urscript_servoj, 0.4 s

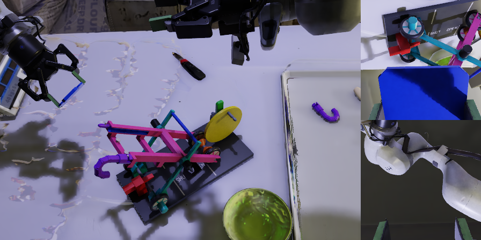R joints -44 15 72 -113 83 124 64, 528 138 471, -2 99 -14, -100 -2 0, 64. L joints 23 40 0 -76 -30 74 -13, 565 390 220, -37 -67 -64, 70 -66 29, 75. Camera -8 13 846, 62 13 -78, 9 -99 -9
servoj([-0.7714, 0.2677, 1.2645, -1.9720, 1.4488, 2.1559, 1.1107]) # right
rq_move(69) # right
servoj([0.3971, 0.6965, -0.0039, -1.3214, -0.5212, 1.2978, -0.2240]) # left
rq_move(37) # left

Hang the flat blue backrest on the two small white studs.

servoj([-0.7722, 0.2773, 1.2668, -1.9690, 1.4381, 2.1565, 1.1106]) # right
servoj([0.4246, 0.4328, -0.0307, -1.7081, -0.9184, 1.2913, -0.5836]) # left
rq_move(156) # left
